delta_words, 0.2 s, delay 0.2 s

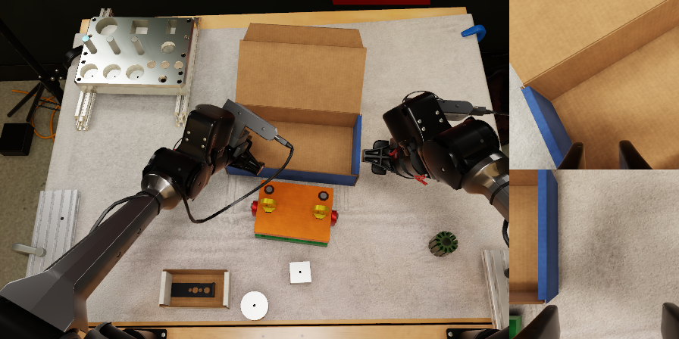R 203 707 295, 4 93 37, 99 0 -11, 58. L -73 734 360, 29 75 59, 81 13 -57, 18. Camera 853, -6 93 37, 100 7 0

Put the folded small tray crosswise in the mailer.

R right 31 up 6 near 45 tipnear 1 ccw 2 open 1 L left 14 down 4 near 47 tipnear 3 cw 8 tipleft 4 close 1
